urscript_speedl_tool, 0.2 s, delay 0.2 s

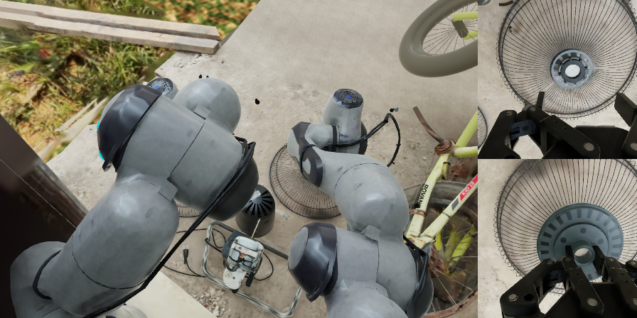R 258 1029 580, 2 100 5, -89 -1 46, 30. L -166 988 595, 5 99 11, -89 -1 46, 88. Camera 1141, 0 87 50, 100 0 0

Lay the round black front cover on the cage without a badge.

speedl(in_tool([0.002, -0.001, 0.027, 0.00, 0.00, 0.00]), a=5) # right
rq_move(254) # right
speedl(in_tool([0.000, 0.000, 0.000, 0.00, 0.00, 0.00]), a=5) # left
rq_move(1) # left
